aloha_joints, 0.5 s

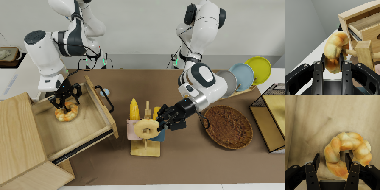R joints 6 10 -5 -98 6 118 -44, 656 -341 228, 18 8 -98, 69 -72 7, 58. L joints -16 31 -2 -80 -102 135 134, 806 45 320, 51 -85 -9, -82 -46 -35, 31. Camera 1072 -31 892, -59 3 -81, 2 100 2
[-0.285, 0.535, -0.038, -1.394, -1.784, 2.355, 2.340, 0.36, 0.097, 0.174, -0.085, -1.715, 0.108, 2.058, -0.774, 0.66]

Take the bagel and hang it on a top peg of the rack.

[-0.285, 0.521, -0.038, -1.410, -1.790, 2.359, 2.345, 0.00, 0.100, 0.180, -0.085, -1.708, 0.109, 2.057, -0.783, 0.66]
